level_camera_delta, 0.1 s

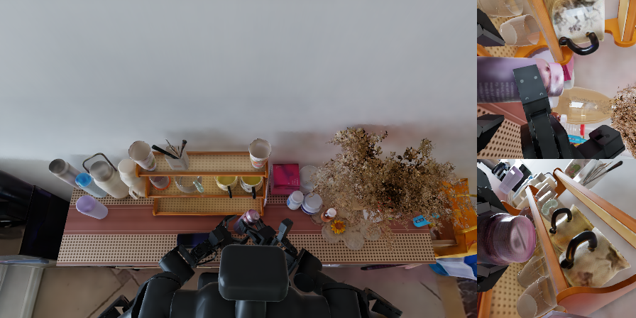R 23 1162 241, -68 20 71, 64 64 43, 59. L 8 1192 224, 80 26 54, 56 0 -83, 88. Camera 1302, -1 92 40, 100 1 0

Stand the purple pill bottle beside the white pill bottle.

R502499501500500500459 L497499499500500500501
